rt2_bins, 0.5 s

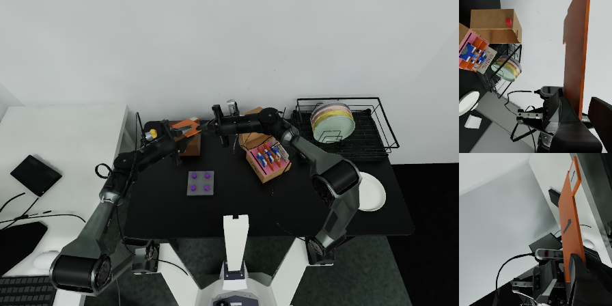R 327 87 408, 14 95 -27, -46 -18 -87, 3. L 306 123 417, 67 -69 -27, 50 15 85, 23. Camera -167 10 1078, 51 -2 -86, -5 -100 -1

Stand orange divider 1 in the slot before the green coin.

0 127 129 127 128 128 128 255 128 128 128 128 128 128 193
